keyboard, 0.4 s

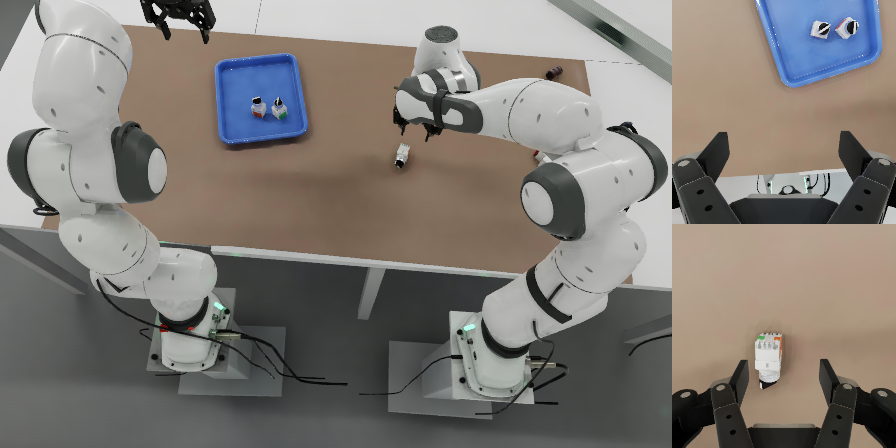R 238 1019 762, 2 100 -1, 94 -2 -33, 65. L -326 753 820, 2 100 -6, 99 -3 -15, 87. Camera 1114, 2 90 43, 100 -2 0

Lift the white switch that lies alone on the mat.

R> a2 f10 s1 e1
